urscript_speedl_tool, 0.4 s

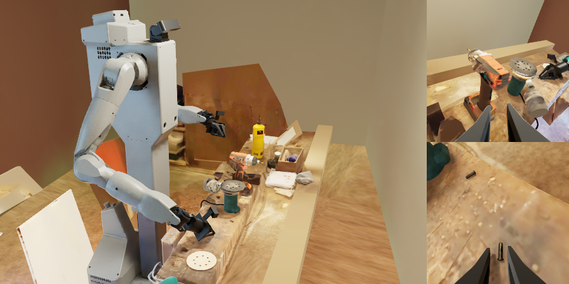R -8 930 1427, 60 61 52, 42 31 -85, 18. L 50 679 1967, 44 20 -87, -85 -22 -48, 17. Camera 944, 0 34 94, 100 0 0

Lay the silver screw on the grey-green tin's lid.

speedl(in_tool([-0.013, 0.004, 0.006, 0.00, 0.00, 0.01]), a=5) # right
rq_move(222) # right
speedl(in_tool([0.000, 0.000, 0.000, 0.00, 0.00, 0.00]), a=5) # left
rq_move(205) # left
